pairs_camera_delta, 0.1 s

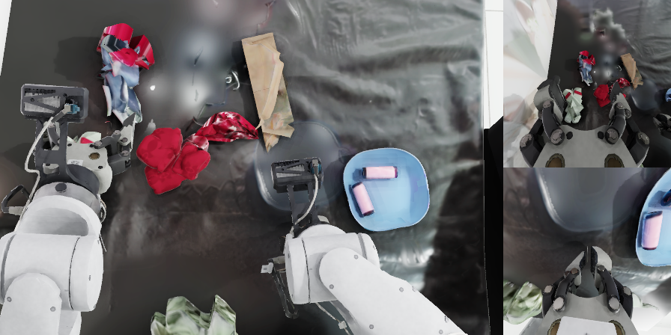R 84 101 1125, -4 -7 100, 99 -12 3, 9. L -197 -62 950, 4 -69 72, 100 4 -1, 83. Camera 1129, 0 -23 -97

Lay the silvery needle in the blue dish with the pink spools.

R: position x=+0 y=+3 z=+1 rotation rx=-0.5 ry=+0.0 rz=+0.0 grip=-9 | L: position x=+0 y=+0 z=+0 grip=+1
